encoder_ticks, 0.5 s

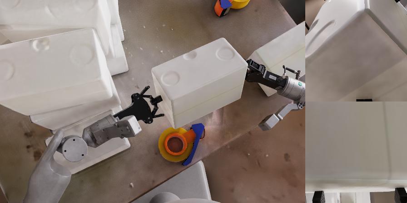R joints -15 61 1 -92 -49 -54 -27, 414 -258 239, 54 84 6, -4 -4 100, 71. L joints -9 43 30 -123 -21 13 -31, 362 -20 243, 37 -91 -19, -90 -30 -31, 0. Camera 190 29 997, 22 -4 -98, -19 -98 0
1872,2739,2063,1005,1493,1436,1739,71,1949,2541,2388,652,1807,2192,1690,0

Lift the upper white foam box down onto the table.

2295,2783,1727,1130,1910,1461,2297,71,1921,2368,2468,670,1886,2446,1845,0
